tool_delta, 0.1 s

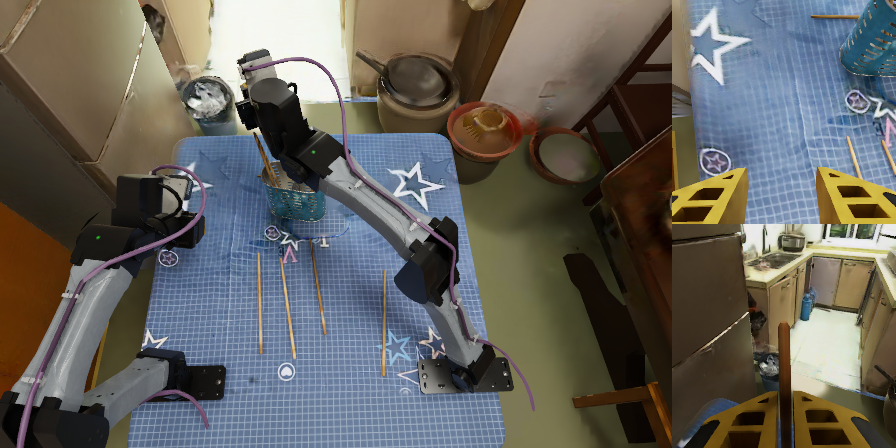R -150 540 589, -39 13 91, 92 -3 40, 3. L -297 713 385, 7 80 60, 99 0 -12, 33. Camera 920, 1 88 47, 100 -1 0

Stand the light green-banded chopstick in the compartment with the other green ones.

R507500497500507504497 L500500500500500500501
